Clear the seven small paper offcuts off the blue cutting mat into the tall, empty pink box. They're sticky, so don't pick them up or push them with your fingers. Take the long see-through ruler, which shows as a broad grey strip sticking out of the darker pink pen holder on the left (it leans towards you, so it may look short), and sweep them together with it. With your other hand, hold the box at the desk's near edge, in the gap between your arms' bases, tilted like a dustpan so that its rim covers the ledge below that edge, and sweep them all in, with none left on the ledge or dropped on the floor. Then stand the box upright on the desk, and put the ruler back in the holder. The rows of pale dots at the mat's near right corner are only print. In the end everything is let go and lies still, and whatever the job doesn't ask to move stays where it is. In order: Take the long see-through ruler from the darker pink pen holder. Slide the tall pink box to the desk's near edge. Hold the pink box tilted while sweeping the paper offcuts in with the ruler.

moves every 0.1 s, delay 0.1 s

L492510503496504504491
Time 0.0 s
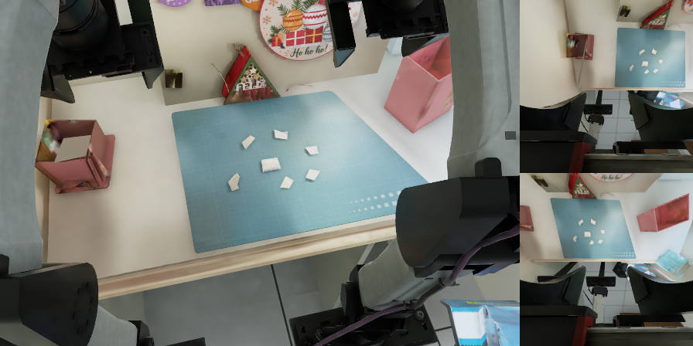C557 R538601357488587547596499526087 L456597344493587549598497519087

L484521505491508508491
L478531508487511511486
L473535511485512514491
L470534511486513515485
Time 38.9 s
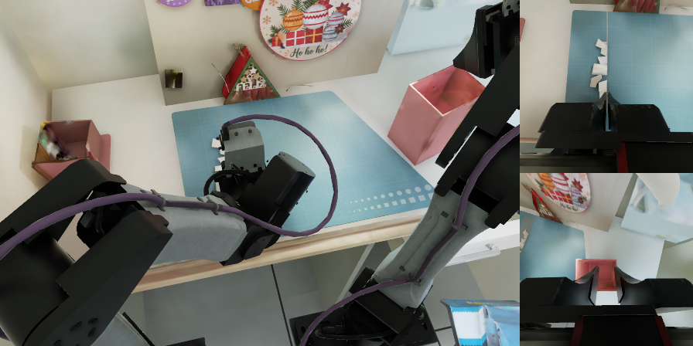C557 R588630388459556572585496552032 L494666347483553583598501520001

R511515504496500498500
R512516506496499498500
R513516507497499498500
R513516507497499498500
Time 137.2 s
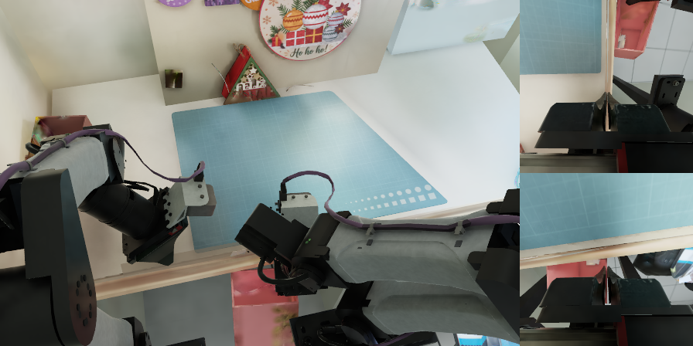C557 R519689311496592539599499512003 L468668318558581492519477405001

L506493491495498497499
L506495492496499497499
L506496492497499497499
L505497493498500498499
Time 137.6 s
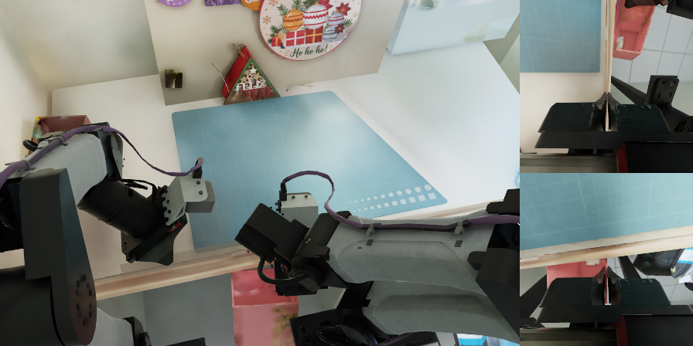C557 R519689311496592539599499512003 L468667317559580491521474406001

L503498495
L502499496
L501501497
L501501498
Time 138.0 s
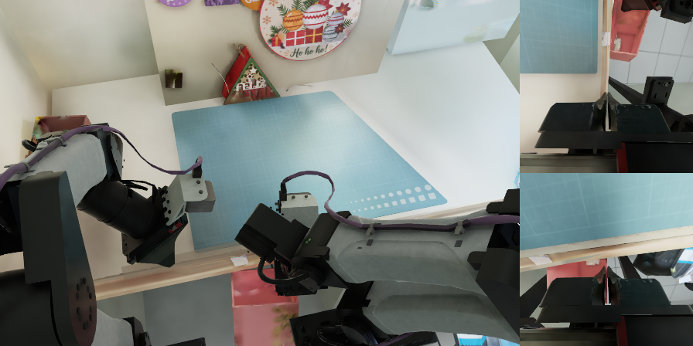C557 R519689311496592539599499512003 L469666316560579490521473406001

L500501498
L500501498
L500501498
L500502498
L500502498
L500502498
L500502498
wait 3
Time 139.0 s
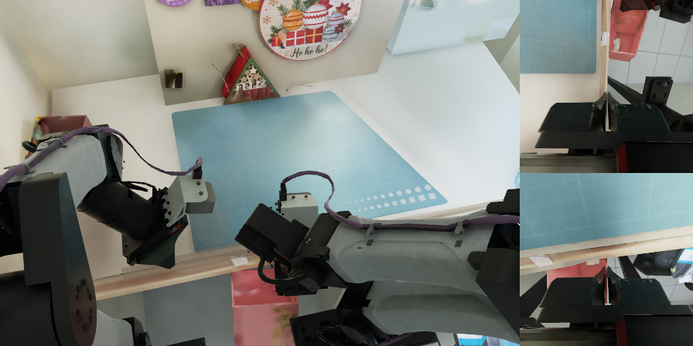C557 R519689311496592539599499512003 L469666316560579490521472406001

hold
L500502500505500502499
L500503500509500504499
L499504502514500506499
L498504509517500508499
L497505512518499509499
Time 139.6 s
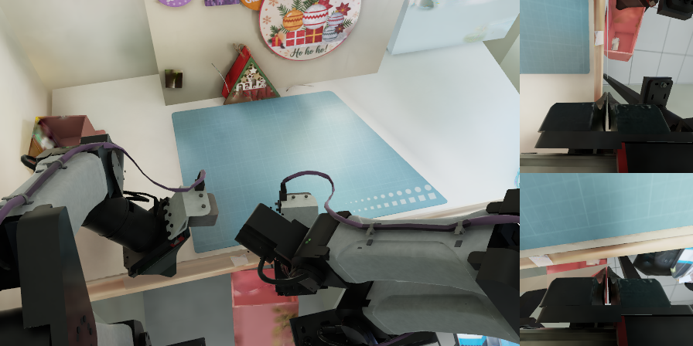C557 R519689311496592539599499512003 L470667312559581494521478405001

L495506513517499509499
L494505514517499509499
L494504515516499508499
L493502517515499508499
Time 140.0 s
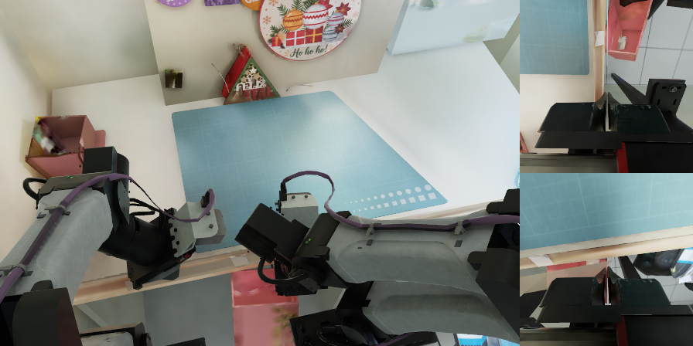C557 R519689311496592539599499512003 L471668311555583505521493402001

L493501518514499507499
L493501520511499506499
L493501521509499505499
L492501522507499505499
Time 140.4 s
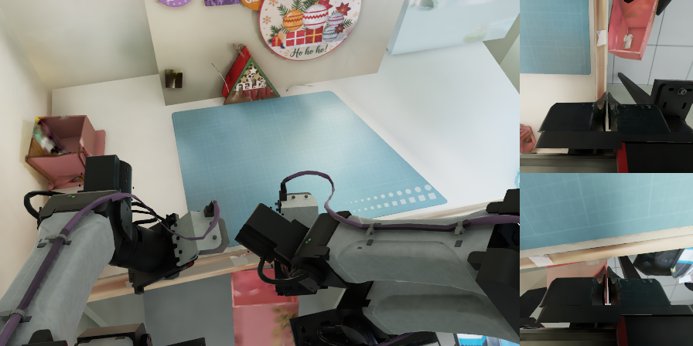C557 R519689311496592539599499512003 L471668312552584512520502402001

L492501521506499504499
L493501519505499504499
L493499519506499504499
L493498519507499504499
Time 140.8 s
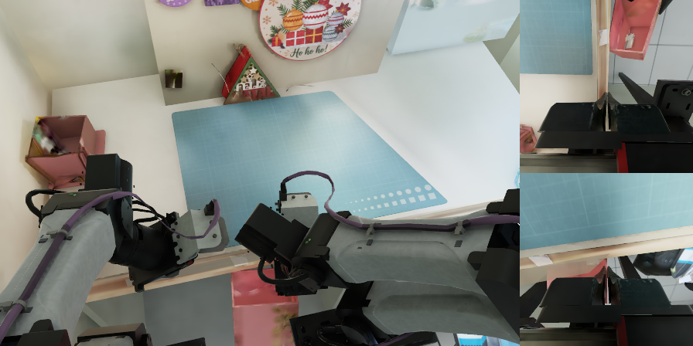C557 R519689311496592539599499512003 L471669313552585512520502402001

L493498519507499504499
L493498519507499504499
L493498518506499504499
L494498516506499503499
L495498513504499503499
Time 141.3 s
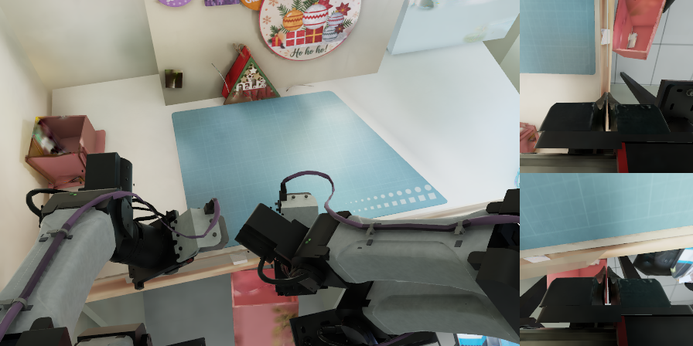C557 R519689311496592539599499512003 L470669314551585514520504402001

L495497512504499503499
L496497511504499503499
L496497511504499502499
L497497509503499502499
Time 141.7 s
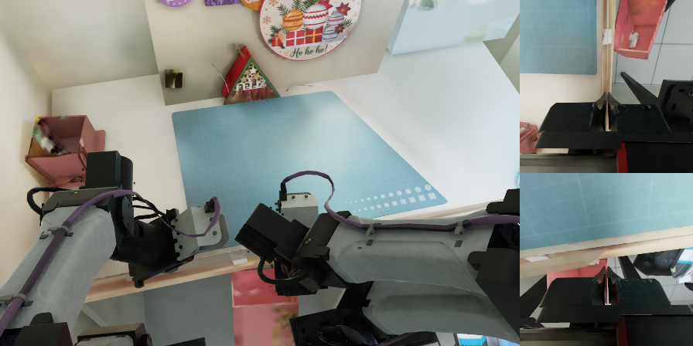C557 R519689311496592539599499512003 L470669315551585514520505402001

L498498505
L499499502
hold
hold
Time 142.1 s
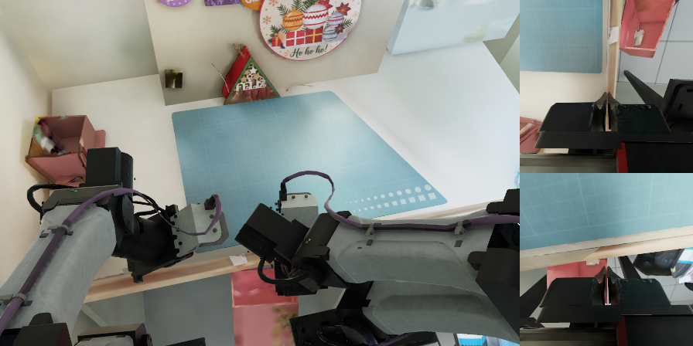C557 R519689311496592539599499512003 L469668317548586516520507402001

hold
R499500500 L501501500
R498500500 L501502500
R497500500 L501504500
R497499500 L501505500
R495498501 L501506500
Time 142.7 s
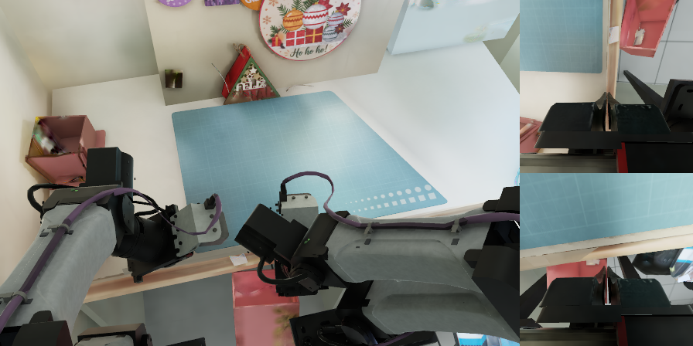C557 R519690311497592538599498512003 L469669317548586516520507402001

R494498501 L501506499
R493498501 L502507498499500498499
R492497502 L502507496498500498499
R492497503 L502507495497500497499
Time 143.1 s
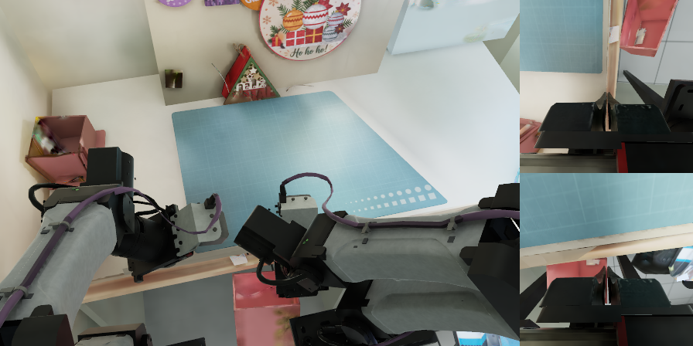C557 R520690310498593538599497513003 L469669317548586515520506402001

R491496503502501502498 L503506493497501497499
R491496504502500502497 L503506492496501496499
R491496504503500502498 L504506490494501495499
R491495505503501503498 L504506488490501494499
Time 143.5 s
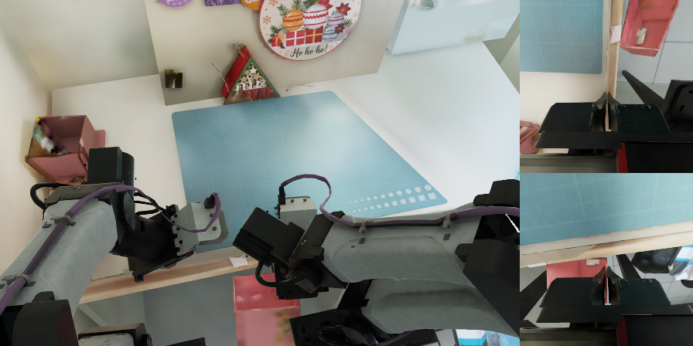C557 R520690310498593537599496513003 L469670317549586514521504402001

R492496505503501503498 L504504488487501494499
R495497505502501502498 L505504486484501493499
R497498504 L505504484482501492499
R498498502 L505504484486501493499
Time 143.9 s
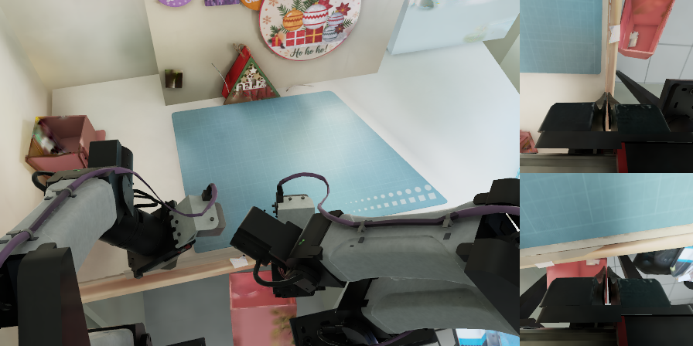C557 R518690311497592538599498512003 L469671317552586505522493403001

R499499502 L505504484490501494499
L505501487495501496499
L505500487496502496499
L505500487495501496499
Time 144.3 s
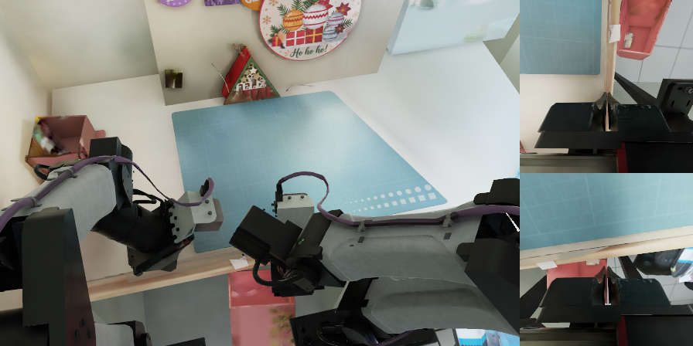C557 R518689311497592539599498512003 L469672317553585500522487403001

L505500487496501496499
L505500487495501496499
L505500488495501496499
L506500488495501496499
L505499489496501497499
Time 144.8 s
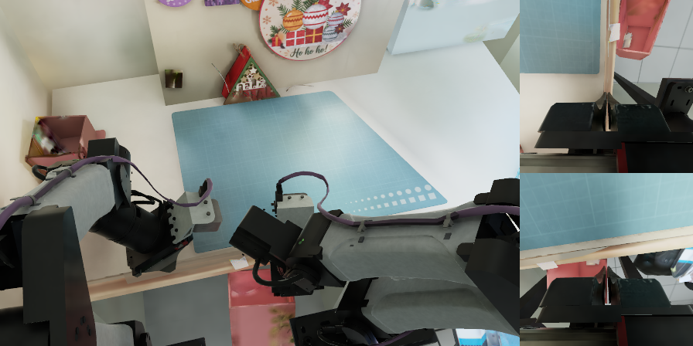C557 R518689311497592539599498512003 L469672316554584499522486403001

L505499491497501498499
L503500492498501498499
L502500494
L502501495
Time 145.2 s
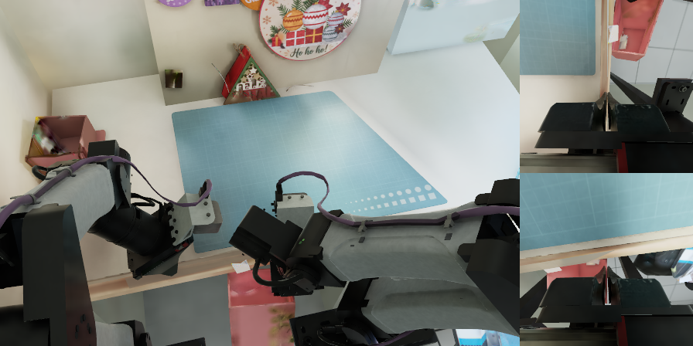C557 R517689311496592539599499512003 L470672315556583497521483404001

L501501497
L500501498
hold
hold
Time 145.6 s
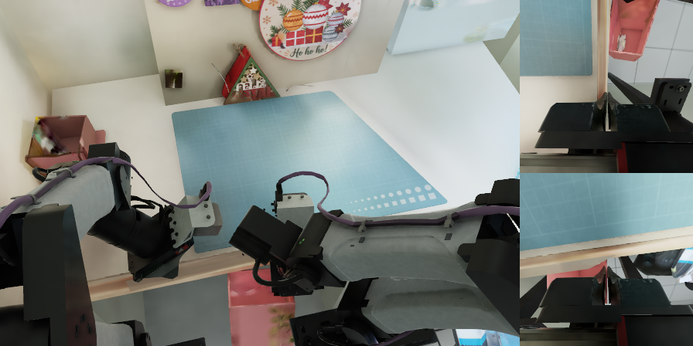C557 R517689311496592539599499512003 L470672314556583496520482404001

hold
hold
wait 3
R501500499500497500498 L489496498500500502499
R502499499500494500498 L478493494
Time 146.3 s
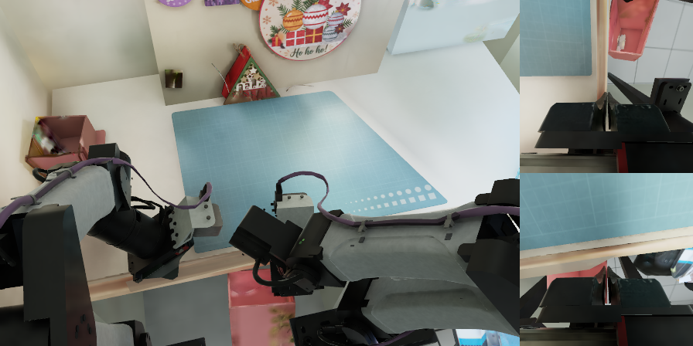C557 R517689311496592539599499513003 L470672313556582496520482404001

R503499499500491500498 L471487493499499503499
R505501497499490499498 L470481494499500504499
R505502495498491499498 L474473502500499506499
R505501494497492499498 L478469506500497506499
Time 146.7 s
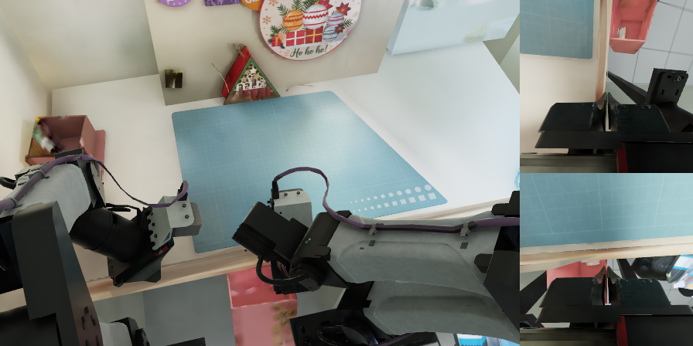C557 R518688313493591541598499521003 L463669312557582499525481405001

R504499493496495499498 L488473515501491506499
R504497493496497499498 L495480521501486506499
R504495493496498499498 L503489529502480506499
R504493493496499498498 L507494540505476506499
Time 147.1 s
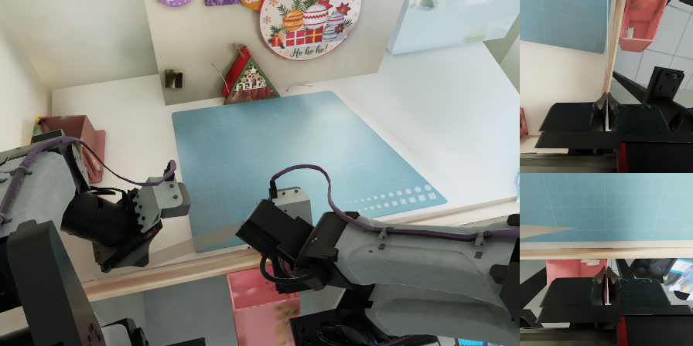C557 R518687313490591541597499525003 L460662315554584505534484407001

R503492493495499498498 L507496552509472507499
R504492492495499498498 L506498558511469507499
R504491492495499498498 L504501557512469507499
R504489493495499498498 L503504556512470506499
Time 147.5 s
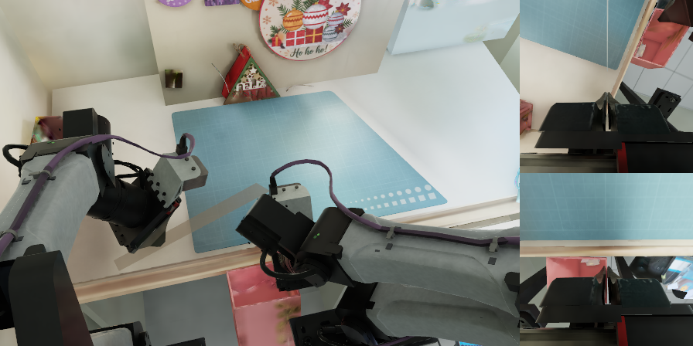C557 R518684313490591541597499525003 L465661324549585518552489415001

R503485497495499498498 L500506550512474504499
R503481501495499498498 L497508547513478502499
R502476504495499498498 L495509540513483500499
R501474505495498498498 L496509534514487498499
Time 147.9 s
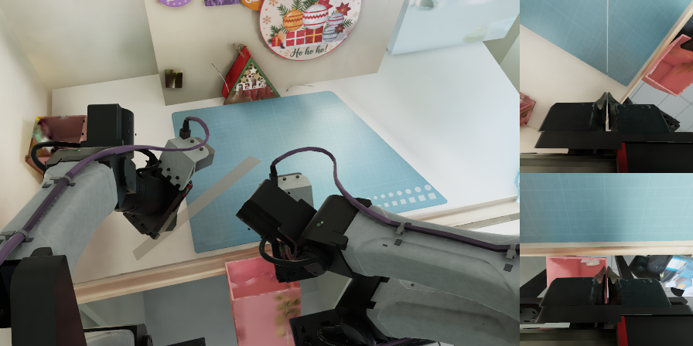C557 R517678315490591540597500525003 L468664332542585532568493427001

R500473507496498498498 L496504530516491496499
R500473508496498498498 L496500528518494495499
R500472509496498498498 L497498525519496493499
R500471510497498498498 L498498522519497493499
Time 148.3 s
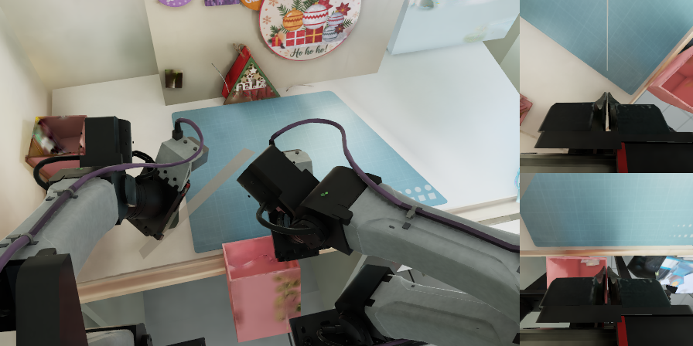C557 R517669319490591540597500525003 L468667335544579542573495432001

R499467512 L498499520518498492499
R499465513499499499498 L498499518518498493499
R500463514500499499498 L498500516517499493499
R500463515501499499497 L498500514517499493499
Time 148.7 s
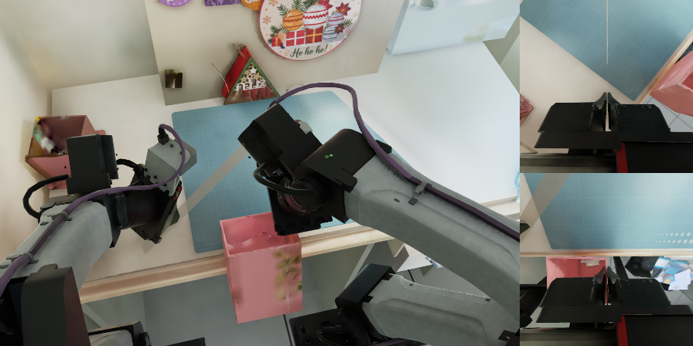C557 R516657325490591540597500525003 L468667336551568553574497432001

R500462517501499499498 L498501512516499493499
R500464517502499499498 L497501511514498494499
R501475511 L497502509511498496499
R503491501498498498498 L497502508507498498499
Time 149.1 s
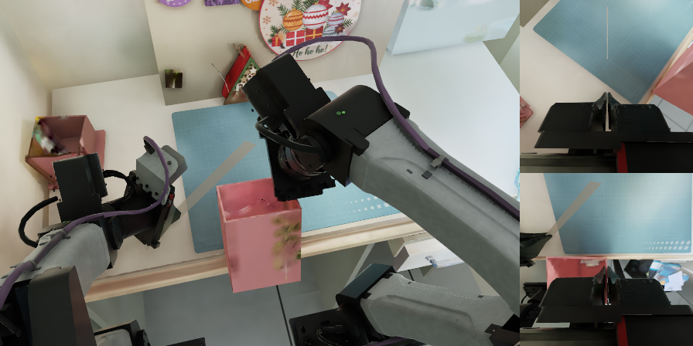C557 R515644332488588546597500525003 L468667337557554561573499432002

R505502495495499497498 L496502508504498500499
R504505494495499497498 L496502508503498500499
R501504495495499498498 L496502507502497501499
R500503495496499499498 L494493508501496502499
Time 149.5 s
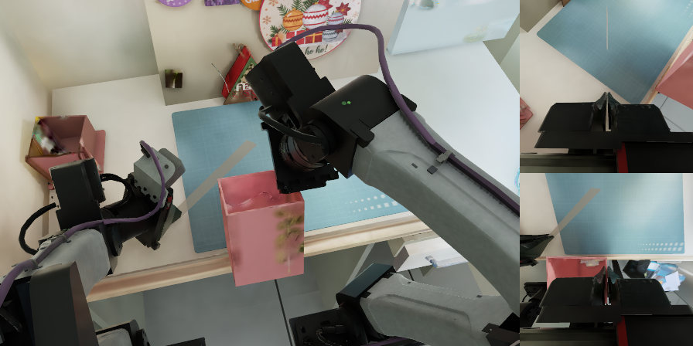C557 R516642332489588546597499525003 L468667338559551563573500432001

R500503495496499499498 L493485508499495503499
R500502496497499499498 L492481509498495504499
R499501497 L491476511499494504499
R498500498 L491475514500495504499
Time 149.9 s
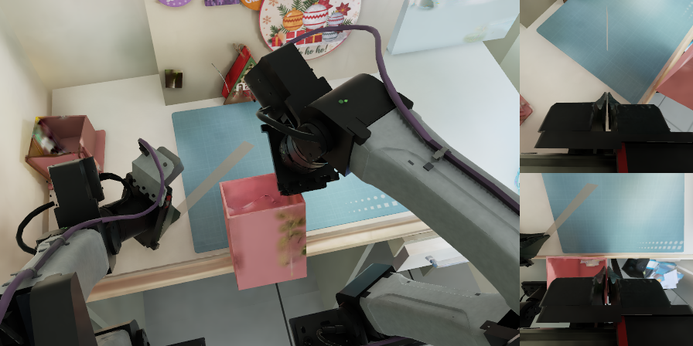C557 R517643332490589544597498526003 L467665337557553562575498433001

R498499499 L493476513501496504499
L494478513501496504499
L494478513502496504499
L494477514503496504499
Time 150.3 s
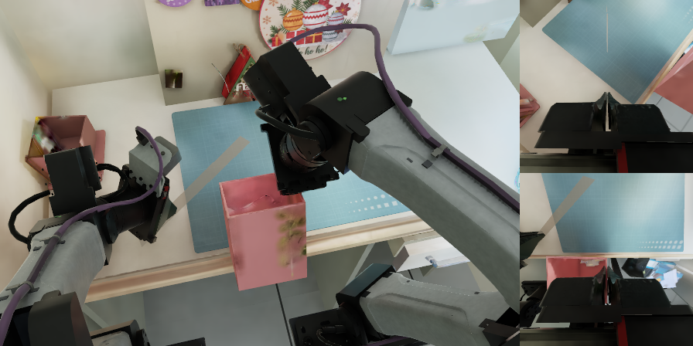C557 R516643332491590543597498526003 L467662337555556562576497435001

L494476515504497504499
L494477516505497504499
L494480516505498504499
L494482515505498504499
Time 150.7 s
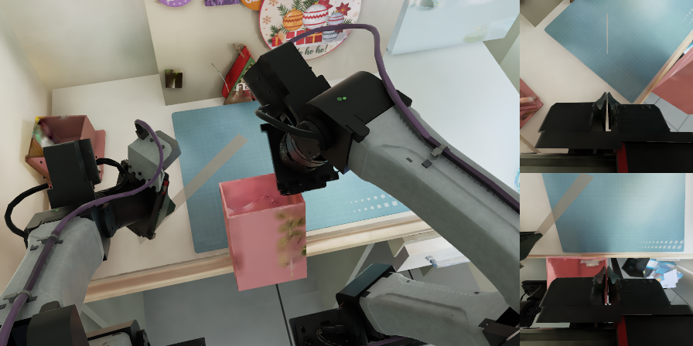C557 R516643332490590543597498526003 L466660337554558561577496436001

L495482515506498504499
L495483515506498504499
L495482516507498503499
L495482516507498503499
